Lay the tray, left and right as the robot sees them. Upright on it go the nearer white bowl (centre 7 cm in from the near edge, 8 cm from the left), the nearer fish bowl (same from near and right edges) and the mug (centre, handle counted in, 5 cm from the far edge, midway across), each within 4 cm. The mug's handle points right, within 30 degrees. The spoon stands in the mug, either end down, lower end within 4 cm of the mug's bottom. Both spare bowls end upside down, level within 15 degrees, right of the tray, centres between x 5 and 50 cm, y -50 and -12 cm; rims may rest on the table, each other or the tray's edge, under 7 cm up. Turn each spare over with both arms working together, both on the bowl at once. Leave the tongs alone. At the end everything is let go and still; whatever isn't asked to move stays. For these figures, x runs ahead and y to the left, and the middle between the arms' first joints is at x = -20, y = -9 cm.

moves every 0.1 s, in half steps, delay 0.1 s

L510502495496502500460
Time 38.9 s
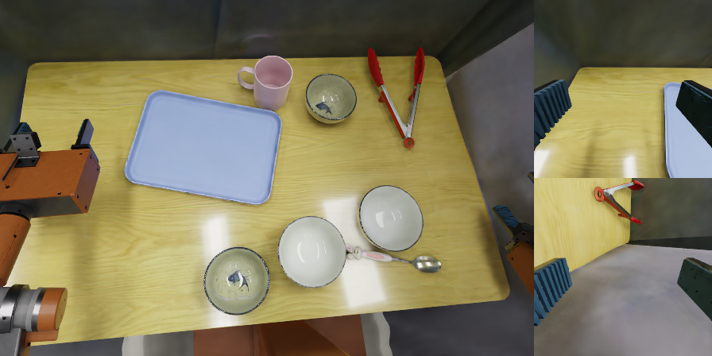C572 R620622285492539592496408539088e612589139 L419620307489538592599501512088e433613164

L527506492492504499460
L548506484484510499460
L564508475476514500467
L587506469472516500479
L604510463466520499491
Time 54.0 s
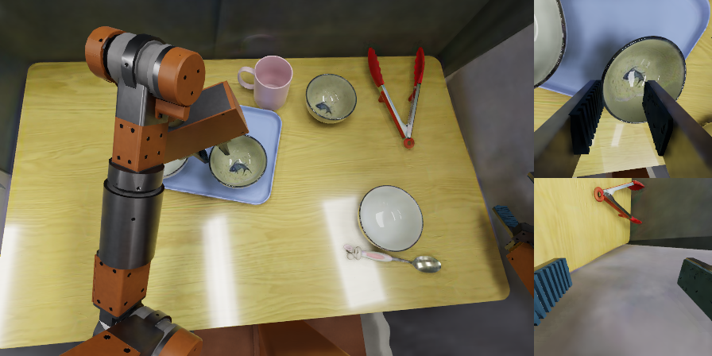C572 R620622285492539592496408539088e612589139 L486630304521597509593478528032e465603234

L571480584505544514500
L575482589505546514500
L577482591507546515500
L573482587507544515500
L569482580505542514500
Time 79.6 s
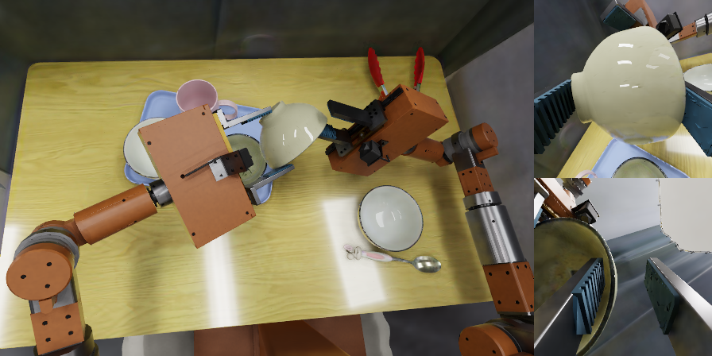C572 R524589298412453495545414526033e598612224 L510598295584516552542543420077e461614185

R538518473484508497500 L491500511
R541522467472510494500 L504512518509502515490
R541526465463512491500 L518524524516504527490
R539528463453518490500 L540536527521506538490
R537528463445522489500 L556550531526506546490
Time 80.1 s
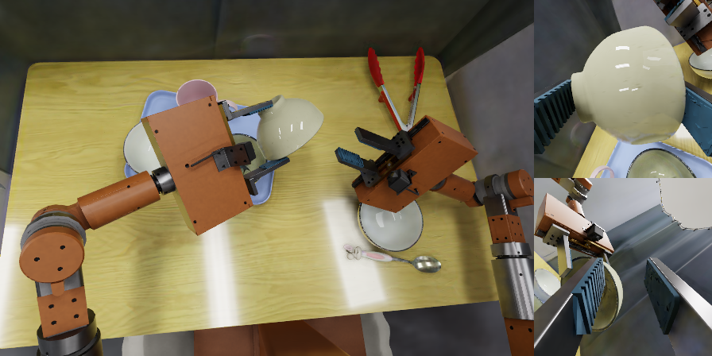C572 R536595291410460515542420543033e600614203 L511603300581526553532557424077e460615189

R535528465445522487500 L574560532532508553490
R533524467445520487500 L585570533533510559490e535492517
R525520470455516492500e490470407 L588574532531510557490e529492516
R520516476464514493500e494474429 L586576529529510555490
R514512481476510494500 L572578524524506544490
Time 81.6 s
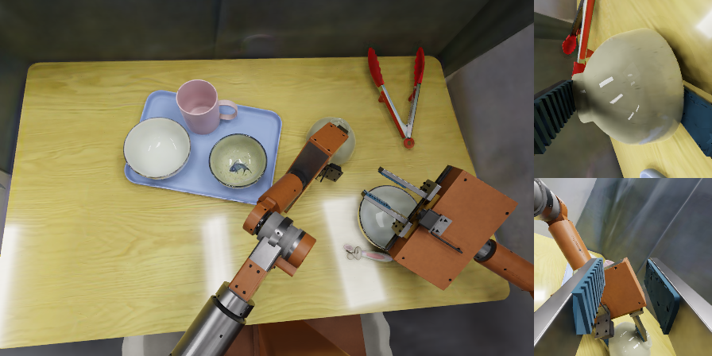C572 R546603281414491550547449572033e597605167 L544645315554555564465584457076e470612196

hold
hold
hold
R504504502496500496500 L500500500500500500514
R508508505491500493500 L500502500500500500513
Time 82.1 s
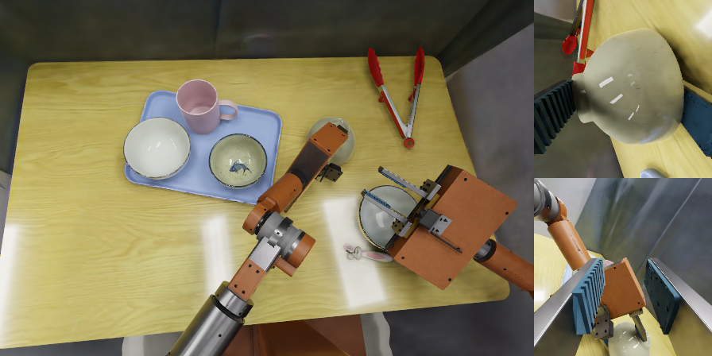C572 R546603282414492550547450573033e597605168 L543645315554555564465583457077e470612197

R511514509483498487500 L496500496500500500510
R517520511478496478500 L495500494
R525524514470496471500 L491500489
R531528519463496467500 L487502483e477508490
R534528523461494463500 L482498476e473508484
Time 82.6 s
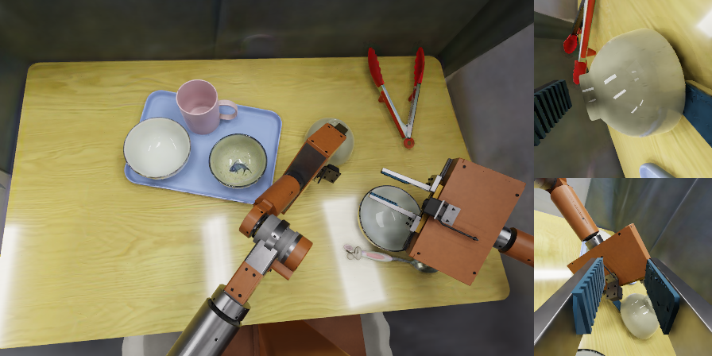C572 R551611284414522545535461585033e599608176 L542644313554555564465584458088e468613195

R536530525459494460500e526534623 L476496474
R534528527461494463500 L476478472
R534530525461494461500 L476462472
R536528527459494460500 L476446474495500492500
R536528527459494462500 L474434476487498483500
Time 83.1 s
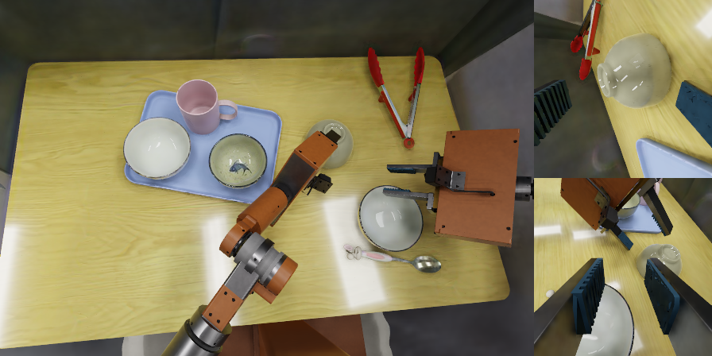C572 R560621288429567521519490598033e604615208 L536637306554554564467584457088e463615190

R536528525461494463500 L468428479480496472500
R532526525463494463500 L463424481475494464500
R526522520469494469500 L455432484466492453500
R521516518474496478500 L451440484459492442500e444508515
R515512511483498485500 L445446485455490438500e435508507
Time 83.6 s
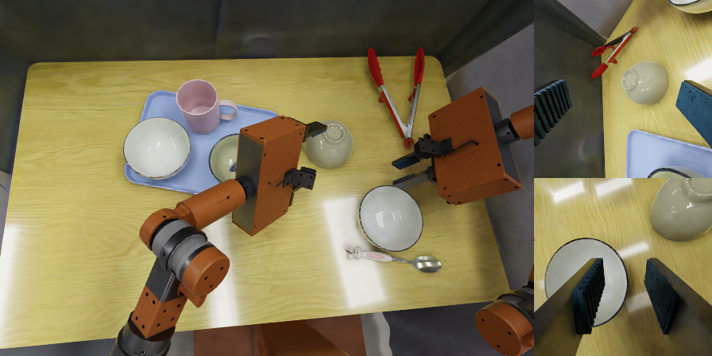C572 R569629293455588489515520597033e605610238 L527618299571547553499575434088e456616191

R509508507491498489500 L445448483453490438500
R504504504494498496500 L445450483455490438500
L443452485455490438500
L443454483453490438500
L445452483453490438500
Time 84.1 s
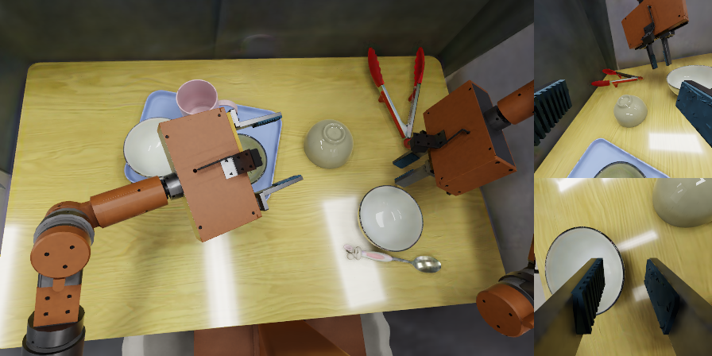C572 R571630294461590482515526595033e605608244 L513603294588518544539526412088e444617188

L447454483453490440500
L449458486455490442500e494496455
L457464486464492453500e497494460
L467474487471496463500
L479482492480496474500
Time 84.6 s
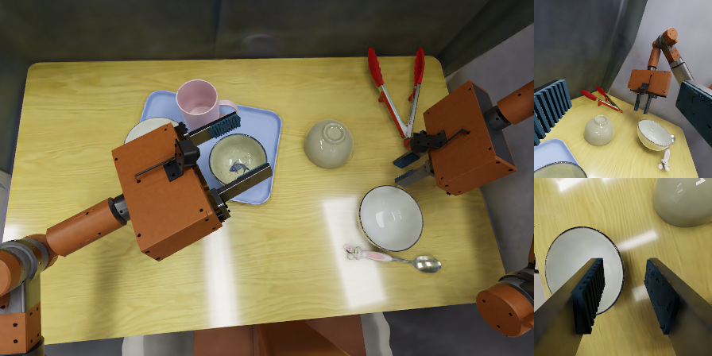C572 R571630294461590482515526595033e605608244 L500591290586489549544468416088e442616178

L484490495487496483500
L492494497495498492500
hold
hold
hold
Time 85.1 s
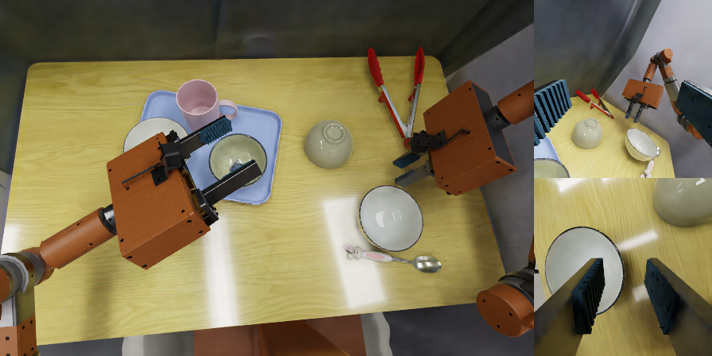C572 R571630294461590482515526595033e606608244 L497589289584484552541457420088e443615174

R500510496
R501522494
R501540488
R501556484
R502554482
R499546484
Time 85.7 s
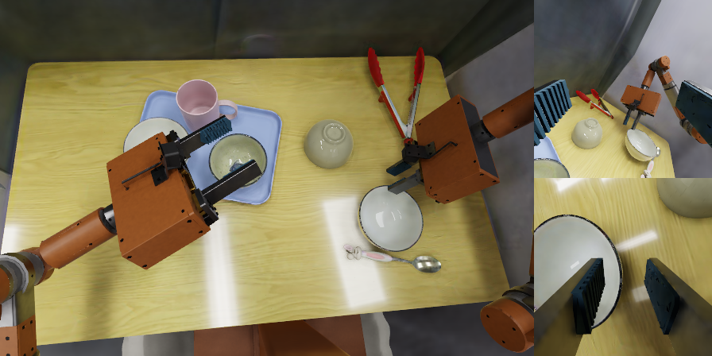C572 R571639292461590482515526595033e608610239 L497589289584484552541457420088e443615174

R499530490
R501514494
R500506498500500500468
R500502498500500500468
R500500500500500500478
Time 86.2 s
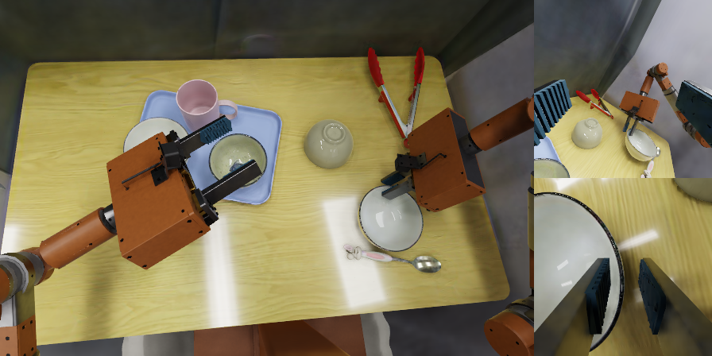C572 R571645290461590482516526595017e610612234 L497589289584484552541457420088e443615174

R500500500500500500490
R500500500500500500494
R500500500500500500494
R500500500500500500494
R500488500
R498476500
R490456505506500504494
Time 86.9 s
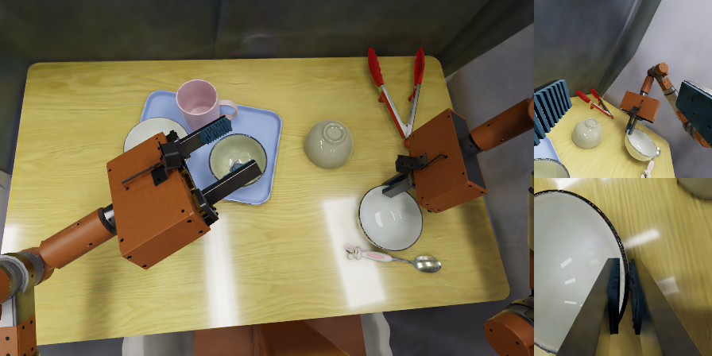C572 R571644290461590481515527595007e609612235 L497589289584484552541457420088e443615174

R481438510509502509495
R464420517513502515495
R452408522518500522495
R435404529524500528495
R425404532527500532495
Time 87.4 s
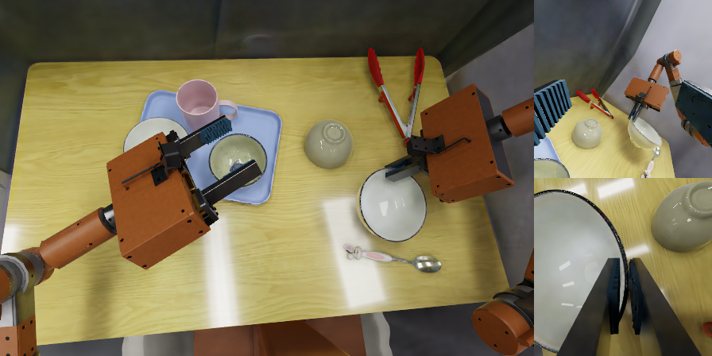C572 R563624294449586492512516598007e602609238 L497589289584484552541457420088e443615174

R419404533529500537495
R419406535531500537495
R417410533531500537495
R415412533531500539495
R417416531531500539495
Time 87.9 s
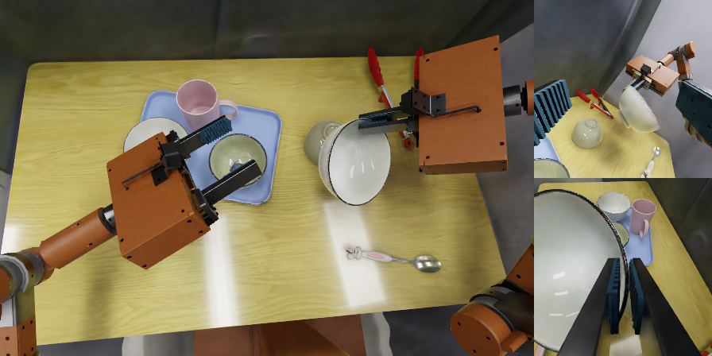C572 R540598304423562515511490599007e591607237 L497589289584484552541457420088e443615174

R419420531529500537495
R432436526524500530495
R444450519520500526495e506508482
R461468513513500517495e525512492
R477484506507500509495
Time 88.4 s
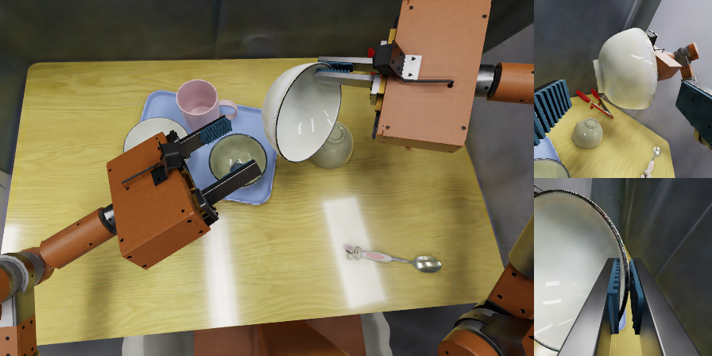C572 R521579311408530526517471594007e584606231 L497589289584484552541457420088e443615174

R492492505504500504495
hold
hold
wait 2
L509500509500502498500
L517498515500504498500
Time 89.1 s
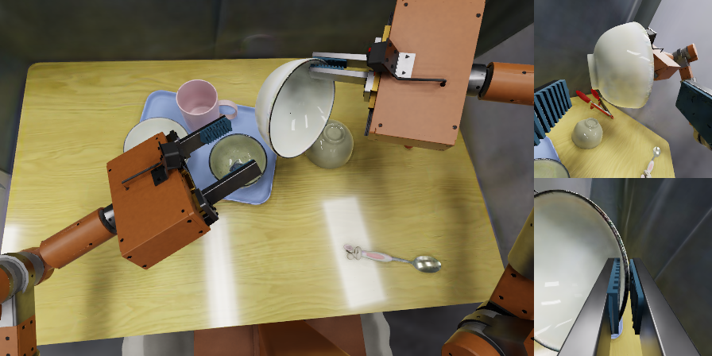C572 R519579312408528527518468593007e586607231 L497588289584484552541456420088e444615175

L526494526500504498500
Re528508504 L537490531500504496500
Re532510505 L538490527
L534490521
L523492514
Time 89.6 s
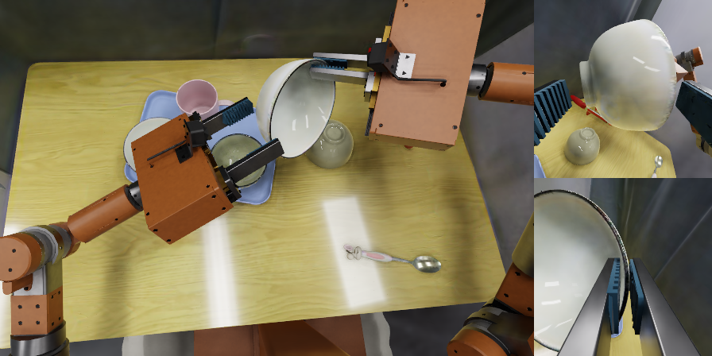C572 R520579312408528527518469593007e589608232 L505587296585482550538456419088e447616182

L515494509
L508498505500500500460
Re518506504 L502500500500500500460
Re516504501 L500500500500500500460
L500500500500500500460
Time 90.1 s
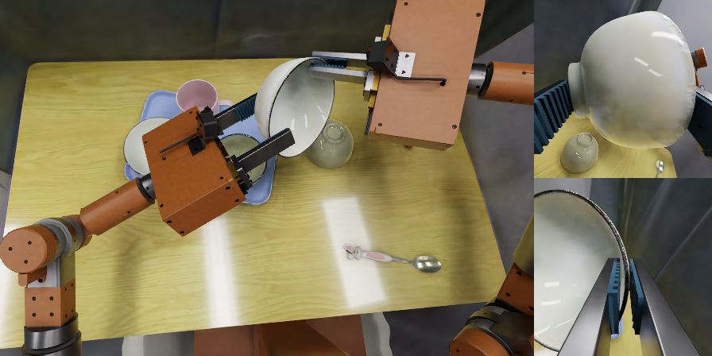C572 R519579312408528527518469593007e590608232 L508586297585482550538456419078e450616184

L500500500500500500460
R500500498504500504495 L500500500504500504490
R502498498507500509495 L500500500507500509490
R504500496511500515495 L500498500511500515490
R506500495518500522495 L500498500518502522490
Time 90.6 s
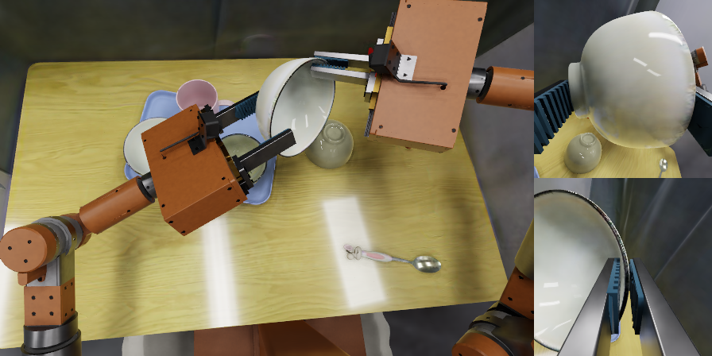C572 R520578312407522528519466592007e592610229 L508586298585483549540461417078e449616185

R511504491522500528495 L500498500522502526490
R511506491523502532495 L500498500526500530490
R511510491525502532495 L500498498525500532490
R513508491525500532495e539512461 L500498498525500532490
R513510493524500530495e530508476 L502496500528500530490
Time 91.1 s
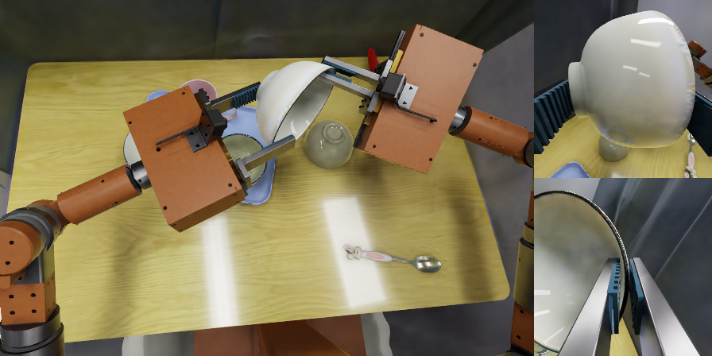C572 R522578310405487529532452582007e598614215 L508585297588496547547494412078e444617190

R511512493526502530495 L502498500526500530490
R511510493525502532495 L502498498525500532490
R510510495526502530495 L502496498525500532490
R508510499522502526495 L502498500524502528490
R508508501518502524495 L500496500520502524490
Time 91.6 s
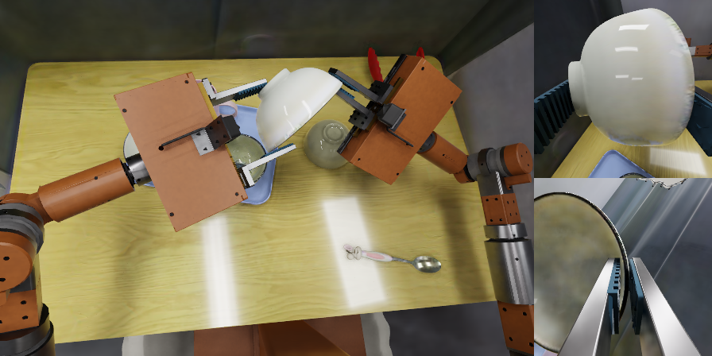C572 R525579308414453522547445569007e599614214 L509585297587512548543530415078e441617194

R506508503513500517495 L500498500513500515490
R504504502507500511495 L502498500509500509490
R504504502501502506495 L500500500504500504490
R502504504
R502502502
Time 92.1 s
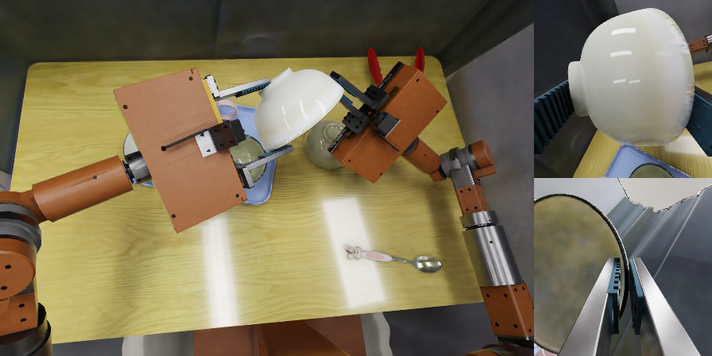C572 R525580307420442517554445564007e596612218 L508585297585517549539542418077e439617196

hold
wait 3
R500500502500500500527
R500500500500500500527
R500500500500500498519
R500500500500500500507
